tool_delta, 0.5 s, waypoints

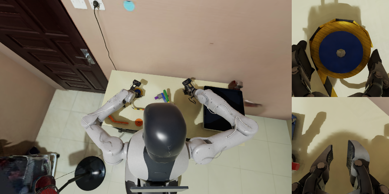R 333 1102 474, -40 73 55, 82 2 57, 24. L -90 1166 462, 25 87 42, 87 -2 -49, 97. Camera 1227, -1 94 34, 100 1 0

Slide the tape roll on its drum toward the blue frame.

R500500500500500500501 L493507513500501500459
